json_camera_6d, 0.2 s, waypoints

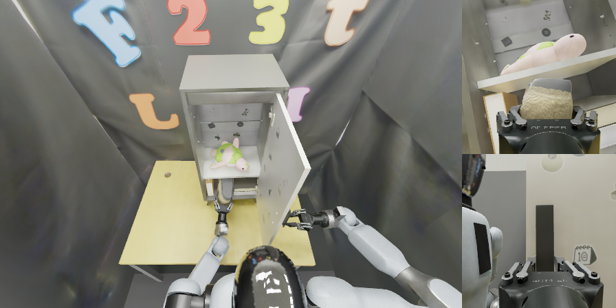R 224 280 785, -98 -5 -18, -8 -74 67, 30. L -41 243 1155, 7 -88 48, 97 17 18, 77. Camera 1266, 0 -67 -74
{"right": {"position": [0.224, 0.280, 0.785], "rotation": [0.172, -0.672, -0.720, -0.084, -0.739, 0.669], "gripper": 0.030}, "left": {"position": [-0.041, 0.243, 1.155], "rotation": [0.239, -0.448, -0.861, 0.968, 0.174, 0.178], "gripper": 0.077}}

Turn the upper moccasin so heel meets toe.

{"right": {"position": [0.225, 0.276, 0.788], "rotation": [0.168, -0.671, -0.722, -0.060, -0.738, 0.672], "gripper": 0.000}, "left": {"position": [-0.053, 0.239, 1.147], "rotation": [0.093, -0.461, -0.883, 0.994, 0.098, 0.053], "gripper": 0.036}}
